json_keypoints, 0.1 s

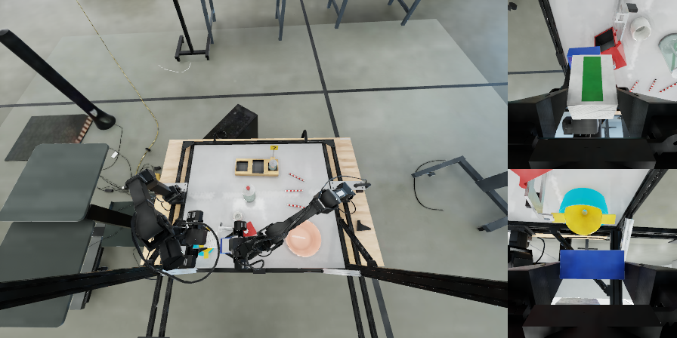R -262 134 178, -2 84 -54, -100 -5 -3, 62. L -245 204 288, -2 -50 -87, 100 -4 0, 56. Camera -295 0 1026, 42 2 -91, 0 -100 -3
{"right": {"points": [-259.8, 33.2, 243.1, -221.5, 136.0, 179.6, -303.1, 132.2, 176.9]}, "left": {"points": [-242.3, 263.4, 392.2, -207.4, 202.4, 287.9, -283.3, 205.6, 288.2]}}

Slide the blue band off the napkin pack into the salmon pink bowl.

{"right": {"points": [-265.7, -20.2, 238.6, -254.0, 66.0, 153.4, -294.9, 59.4, 151.2]}, "left": {"points": [-242.3, 263.6, 392.4, -228.0, 203.4, 288.1, -262.7, 204.9, 288.2]}}
